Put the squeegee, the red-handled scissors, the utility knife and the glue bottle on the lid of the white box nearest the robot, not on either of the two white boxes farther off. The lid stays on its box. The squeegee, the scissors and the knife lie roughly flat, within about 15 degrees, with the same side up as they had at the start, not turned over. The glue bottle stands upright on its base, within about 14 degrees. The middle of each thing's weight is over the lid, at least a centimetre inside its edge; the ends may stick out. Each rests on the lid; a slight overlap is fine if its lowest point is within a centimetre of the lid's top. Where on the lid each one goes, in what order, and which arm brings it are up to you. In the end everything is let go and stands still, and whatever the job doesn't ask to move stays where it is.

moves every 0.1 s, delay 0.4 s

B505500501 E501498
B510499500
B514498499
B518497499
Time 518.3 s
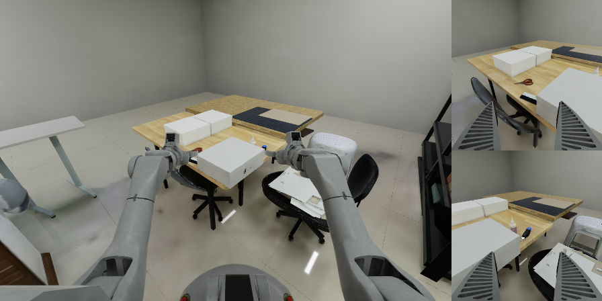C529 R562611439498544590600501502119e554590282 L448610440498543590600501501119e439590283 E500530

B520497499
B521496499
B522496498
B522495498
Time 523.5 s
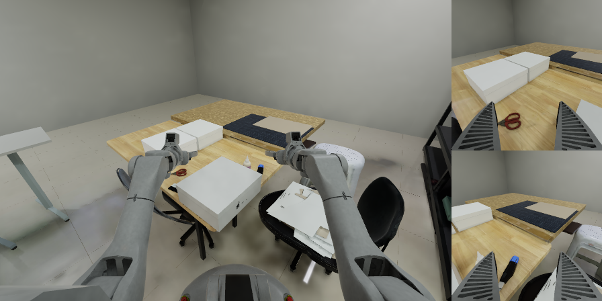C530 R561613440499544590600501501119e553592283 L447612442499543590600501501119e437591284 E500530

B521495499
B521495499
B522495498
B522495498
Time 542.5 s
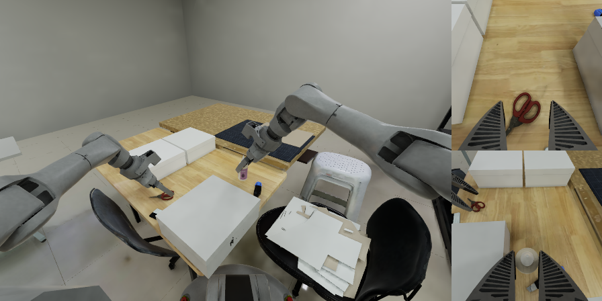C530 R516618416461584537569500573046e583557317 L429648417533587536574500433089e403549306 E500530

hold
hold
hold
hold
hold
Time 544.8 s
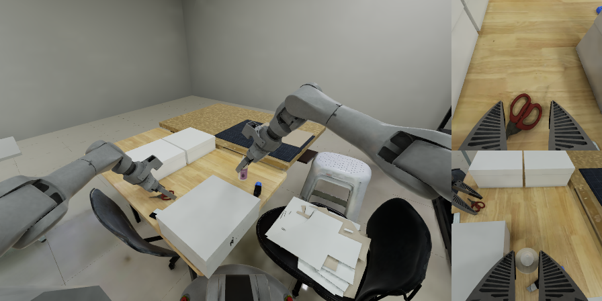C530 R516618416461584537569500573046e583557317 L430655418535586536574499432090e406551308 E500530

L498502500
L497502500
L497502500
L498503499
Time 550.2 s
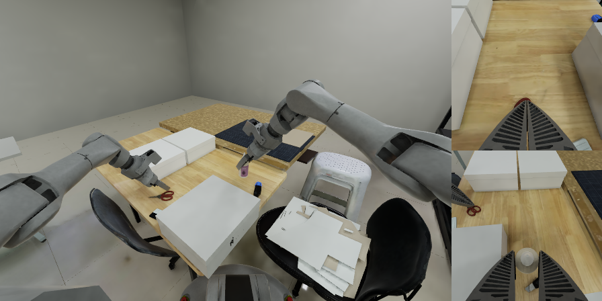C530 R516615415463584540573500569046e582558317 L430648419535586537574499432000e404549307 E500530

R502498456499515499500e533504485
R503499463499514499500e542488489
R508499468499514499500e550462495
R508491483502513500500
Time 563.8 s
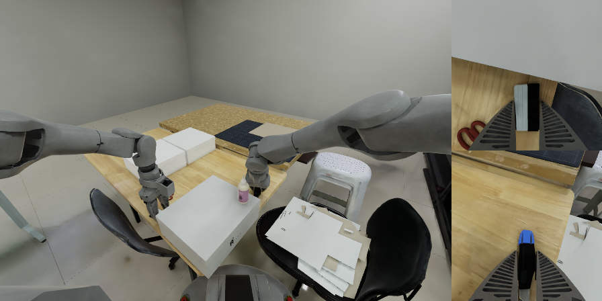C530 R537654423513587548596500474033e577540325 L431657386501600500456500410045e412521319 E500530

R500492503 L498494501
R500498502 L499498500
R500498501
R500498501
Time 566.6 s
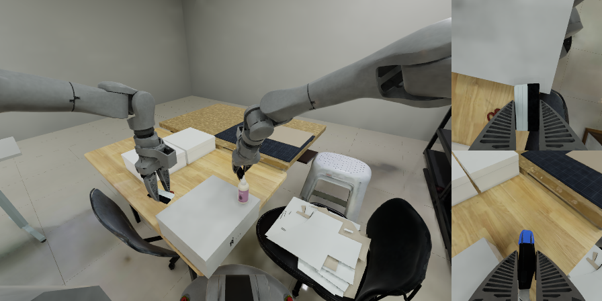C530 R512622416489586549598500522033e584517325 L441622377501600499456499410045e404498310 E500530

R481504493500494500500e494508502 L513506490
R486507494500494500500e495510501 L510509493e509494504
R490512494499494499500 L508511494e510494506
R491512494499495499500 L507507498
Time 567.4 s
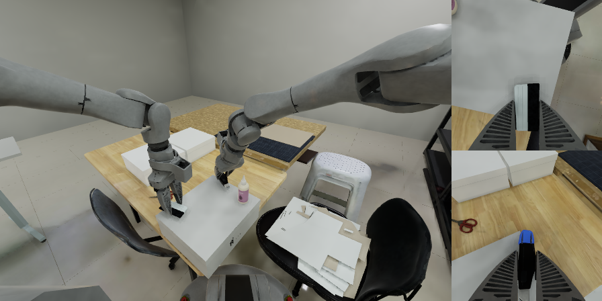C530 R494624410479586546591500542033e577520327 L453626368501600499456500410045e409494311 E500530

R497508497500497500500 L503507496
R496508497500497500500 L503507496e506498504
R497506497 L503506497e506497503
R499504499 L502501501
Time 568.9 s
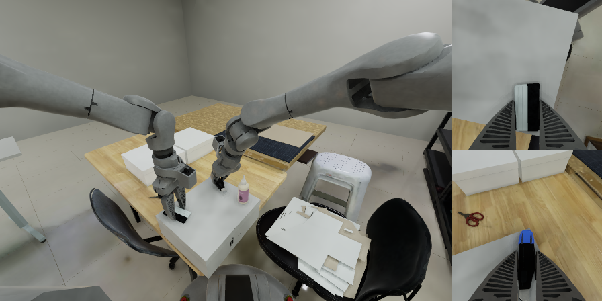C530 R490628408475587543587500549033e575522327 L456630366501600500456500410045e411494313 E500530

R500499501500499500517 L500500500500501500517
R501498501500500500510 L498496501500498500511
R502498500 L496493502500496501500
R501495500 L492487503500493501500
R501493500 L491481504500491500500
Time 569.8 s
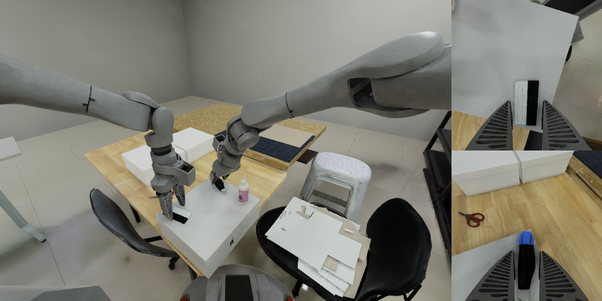C530 R490627408475586544587501549049e575521327 L454627366500600499461500408060e410492312 E500530

R500489500 L477497508500488500500
R502488500 L476499507500488500506
R503485500 L469500509500484500506e498500498
R502487500 L475500508500487500500e500498499
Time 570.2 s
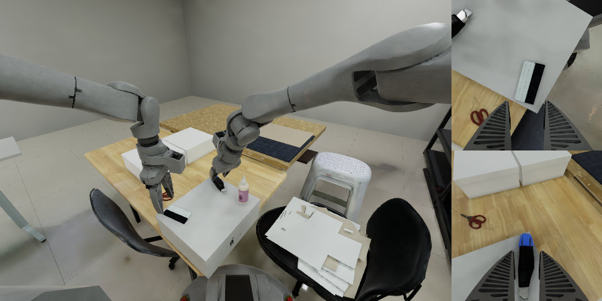C530 R490623408475586544587501549049e576519327 L444623370500600500484500401070e407491309 E500530

R504488501 L475498511501488501507
R505486502 L469500512500485501506
R503488501 L475502508500488500500
R505489503e504499499 L475502507500487500507
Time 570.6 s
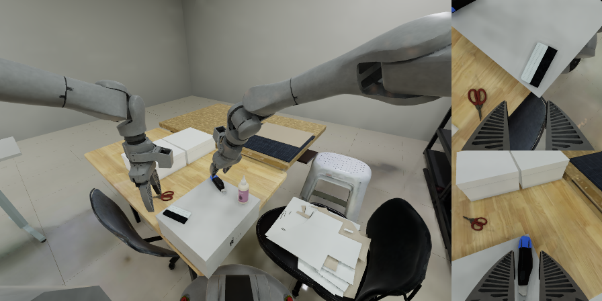C530 R490618409475586544587501549049e577516327 L434623373500600499503499400076e405492308 E500530

R508487503e505499499 L469502510500483500507
R509493503 L476502509500488500500
R509493504 L476503508500488500505
R510489506 L472503509500484500505
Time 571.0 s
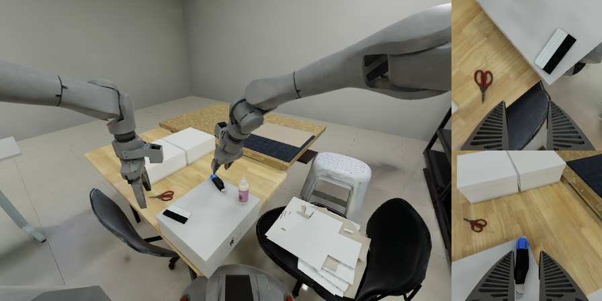C530 R492614410475586544587501549049e578514327 L424623377500600500519500402082e405493308 E500530

R508490505 L477503506499488500500
R508492505 L481504506499489500500
R508492505 L483505506500488500500
R509492505 L482506505500489501500
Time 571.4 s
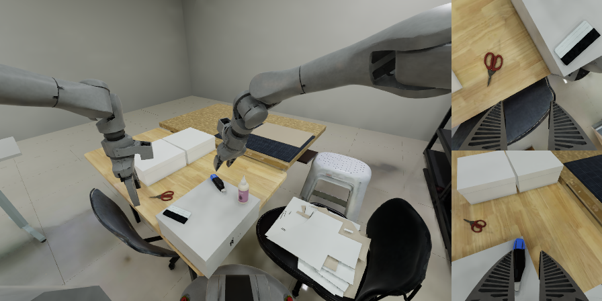C530 R495611411475587543587501549049e580514326 L414623382500600500538500407089e405495309 E500530

R507495503 L486504504500492500500
R507496503 L490505503500493500500
R507496503 L493507502499493500500
R506496503 L494507501499494500500
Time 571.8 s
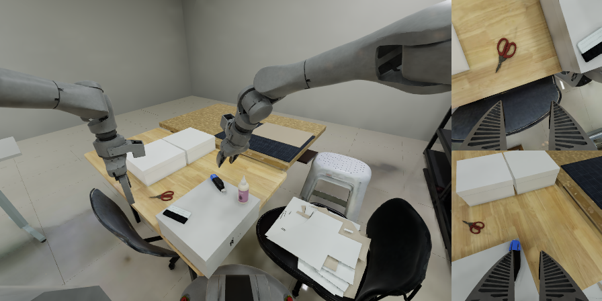C530 R498608412474586543587501549049e581512326 L406625384499600500552500415090e406498311 E500530

R505496502 L495506500500495500500
R505496502 L496505501500495500500
R506497502 L495505501500495500500
R506497502 L495505501500495500500
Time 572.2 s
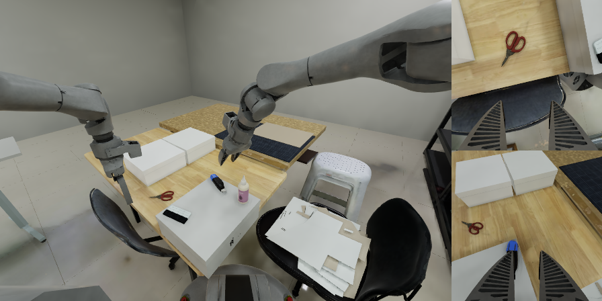C530 R499607414474586543587501549049e582512326 L402627386499600500560500420090e407500313 E500530

R505497501 L496505501500495500500
R503498501 L498503500
R502499500
R502499500
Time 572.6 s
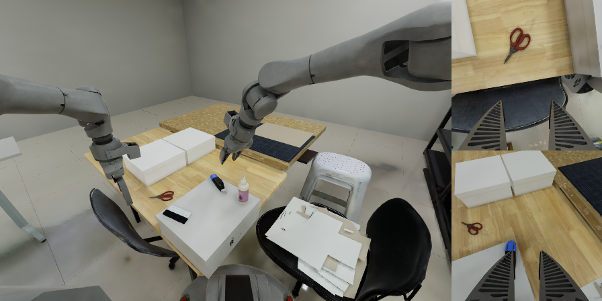C530 R501606414474586543587501549049e582511325 L400629386499600500565500424090e408502314 E500530

R502499500
R502499500
hold
hold
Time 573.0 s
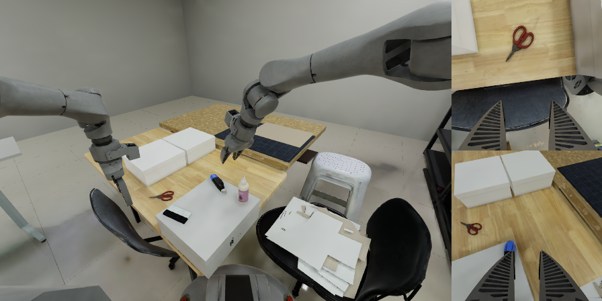C530 R501606415474586543587501549049e583511325 L399630387499600500567501426090e408503314 E500530

hold
B501499495
B501499489
B501499484
B501499482
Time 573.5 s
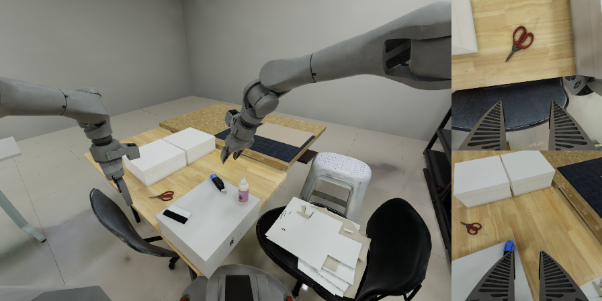C530 R502605415475586543587501549049e583511325 L399630387499600500567501426090e408503315 E500530

B501499481
B501499481
B501499480
B501499480
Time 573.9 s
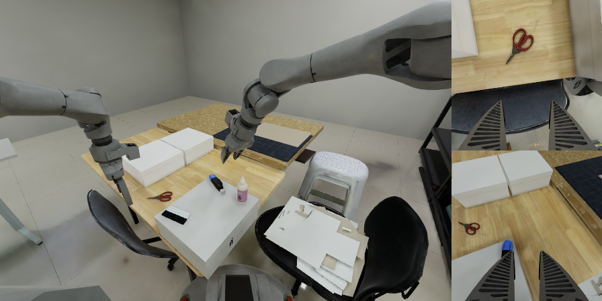C530 R502605415475587543587501549049e583511325 L400630387499600500567500426090e408503315 E500530

B501499480
B501499480
B501499481
B501499481
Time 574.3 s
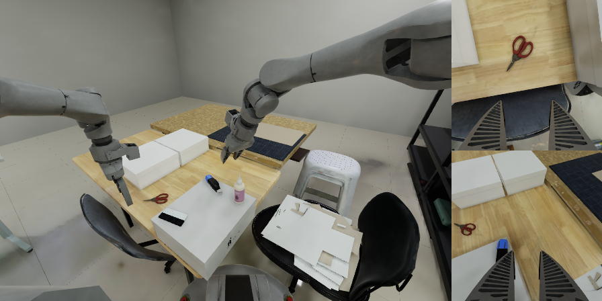C531 R501607412475587543587501550049e583512323 L399632383499600500568500426090e409505311 E500530

B501499481
B501499481
B501499480
B501499480
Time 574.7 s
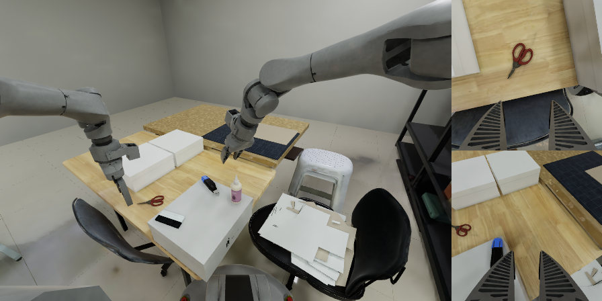C530 R499605413475587543587501550049e581510324 L397629385499600500568500426090e407502313 E500530

B501499480
B501499481
B501499481
B501499481
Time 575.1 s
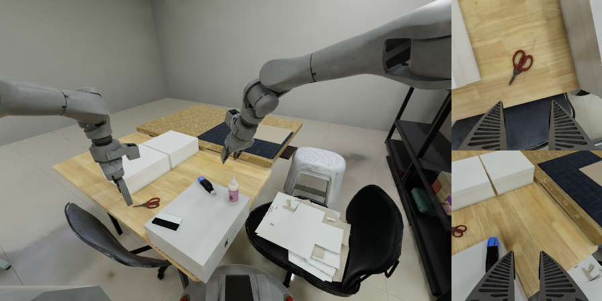C530 R502602416475587543587501549049e583507326 L400627388499600500567500426090e409500316 E500530

B501499481
B501499480
B501499480
B501499481
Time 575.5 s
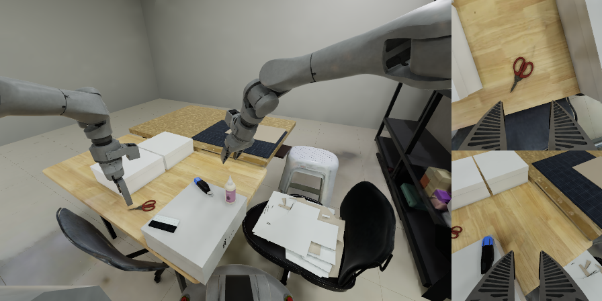C530 R502602416475587543587501549049e583507326 L400627388499600500567500426090e409500316 E500530

B501499481
B501499481
B501499480
B501499480
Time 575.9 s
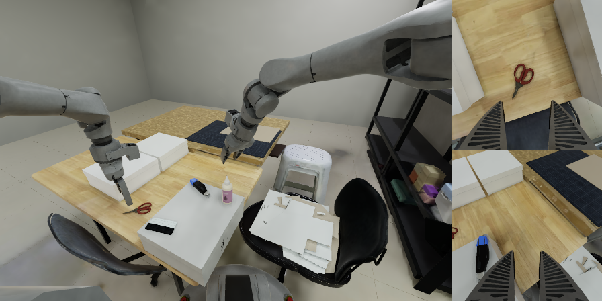C530 R500606412475587543587501549049e581511323 L398630384499600500567500426090e407503312 E500530

B501499480
B501499481
B501499481
B501499481
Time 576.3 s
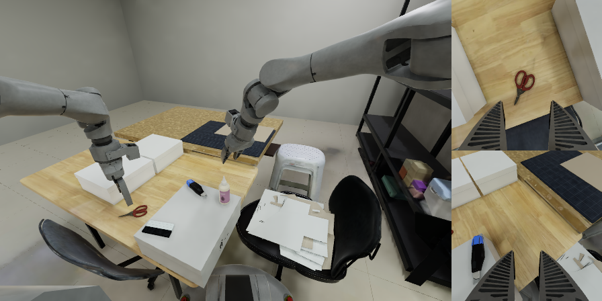C530 R500606411475587543587501549049e581511322 L398630383499600500567500426090e407503311 E500530

B501499480
B501499486
B501499491
hold
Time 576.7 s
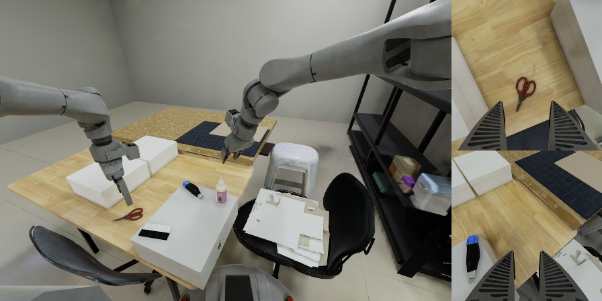C529 R500602412475587543587501550049e581508323 L398627384499600500567500426090e407500311 E500530

hold
hold
hold
L500515500
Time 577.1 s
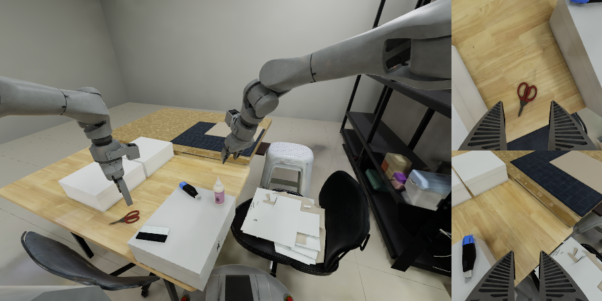C530 R500605412475587543587501550049e582510323 L398629383499600500568500426090e408502311 E500530

L500528500
L501528498
L502524498
L503521500500500499500
L503519500
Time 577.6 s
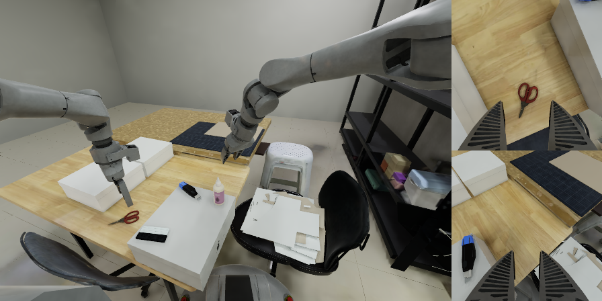C530 R500605412475587543587501550049e582510323 L397632383499600500568501427090e408504312 E500530

L502515500
L502512500
L502510500
L503508501
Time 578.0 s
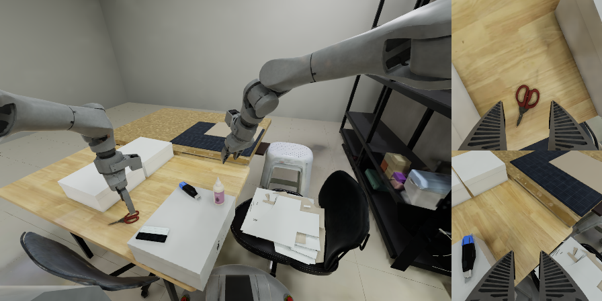C530 R500605412475587543587501550049e582510323 L397642383500600500569500427090e409509313 E500530

L503507501
L503507501
L502507501
L502506501500500500500
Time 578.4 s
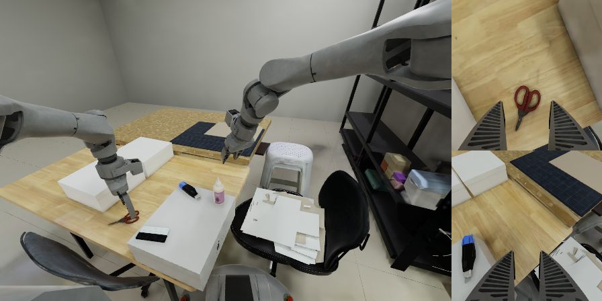C530 R500605412475587543587501550049e582510323 L397646382500600500569500427090e410512314 E500530

L503503501
L503501501
L502500501
hold
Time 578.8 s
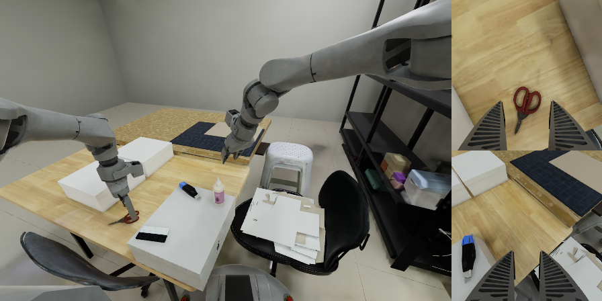C530 R500605412475587543587501550049e582510323 L397649382500600500569500427090e410514315 E500530

hold
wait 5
L500502500
L501505500
L501506500
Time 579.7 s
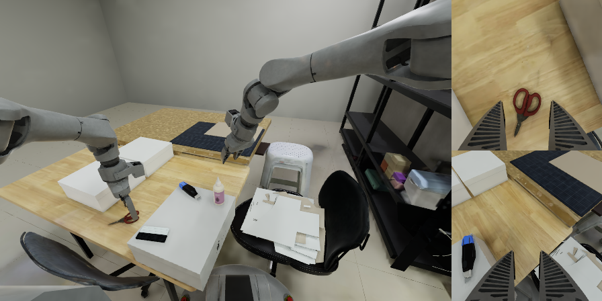C530 R500605412475587543587501550049e582510323 L398649383500600500569500427090e411515315 E500530

L501506501
L501507501
L501507501
L501506501
L501506501
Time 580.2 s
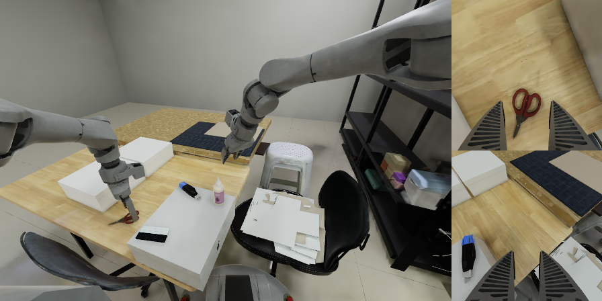C530 R500605412475587543587501550049e582510323 L398651382499600500569500428090e411516316 E500530

L501505501
L501505501
L501504502
L501503501
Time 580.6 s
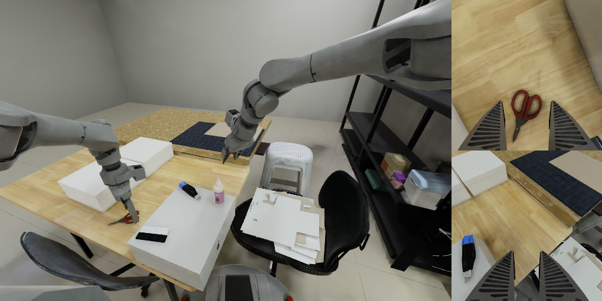C530 R500605412475587543587501550049e582510323 L398654382499600500569500428090e412517316 E500530

L501502501
L501502501
L501502501
L501502502
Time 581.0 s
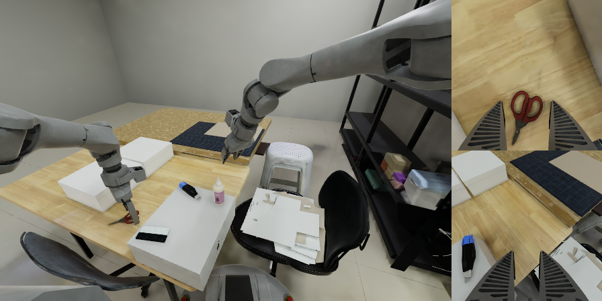C530 R500605412475587543587501550049e582510323 L398655382499600500569500428090e413519317 E500530

L501501502
L501501501
L501502501
L501502501
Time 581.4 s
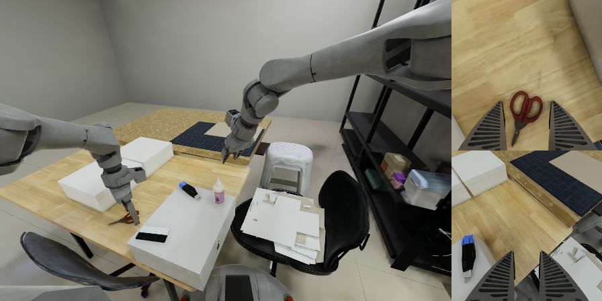C530 R500605412475587543587501550049e582510323 L398656382499600500569500428090e413519317 E500530

L501502501
L500500500
hold
hold
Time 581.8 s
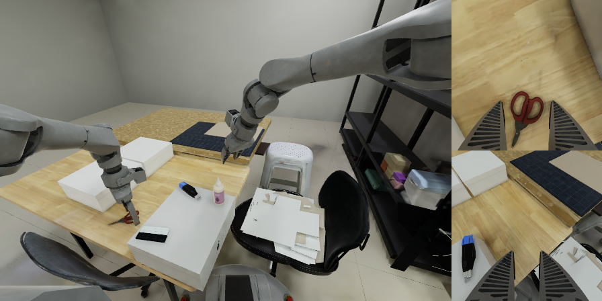C530 R500605412475587543587501550049e582510323 L398656382499600500569500428091e413520317 E500530

hold
L500499500
L499498500
L499498500500499501495
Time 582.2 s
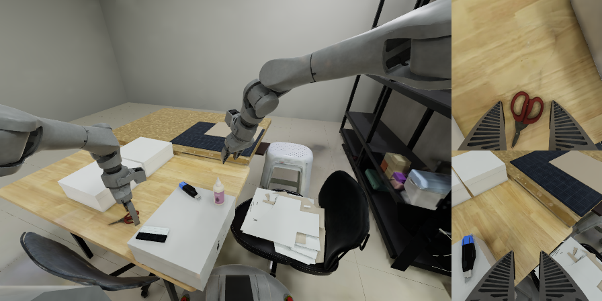C530 R500604412475587543587501550049e582510323 L398656383500600500569500428091e413520317 E500530

L499499500500499501495
L499500499500500500492
L500500500500500500492
L500500500500500500492
L500500500500500500492
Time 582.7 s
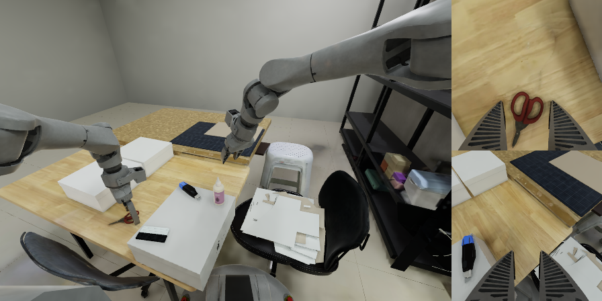C530 R500604412475587543587501550049e582510323 L398656383499600500569501428087e413519317 E500530

L500500500500500500492
L500500500500500500492
L500500500500500500492
L500500500500500500492
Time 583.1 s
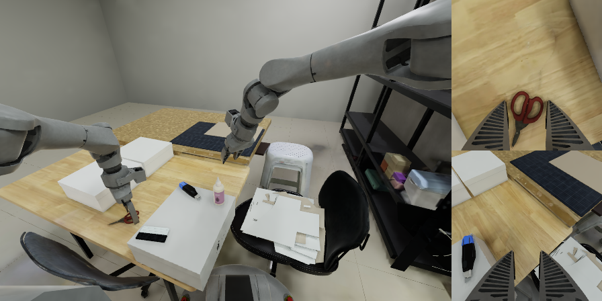C530 R500604412475587543587501550049e582510323 L398656383499600500569500428074e412519317 E500530

L500500500500500500492
L499500500500500500495
L499500501500500500495
L499494501500500500506
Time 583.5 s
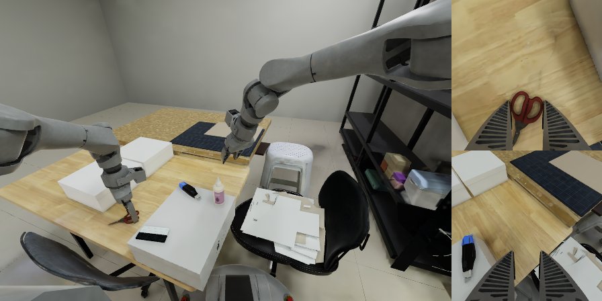C530 R500604412475587543587501550049e582510323 L398656382499600500569500428062e412519317 E500530

L500489500
L499482499
L498478498
L497485499
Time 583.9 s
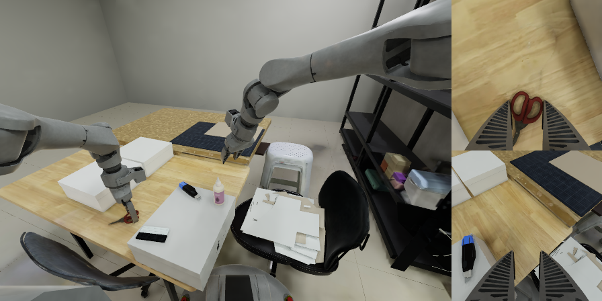C530 R500604412475587543587501550049e582510323 L398656383499600500569501428061e412519316 E500530

L497494500
L497499498
L497500498
L496500498
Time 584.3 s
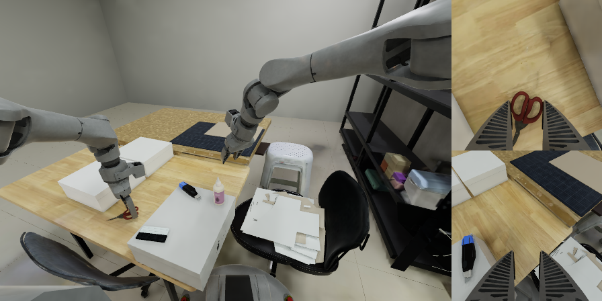C530 R500604412475587543587501550049e582510323 L399649383500600500569500428061e411515315 E500530

L496500498
L496500498
L497500499
L497500499
L498500499
L498500499
L498500499
L498500499
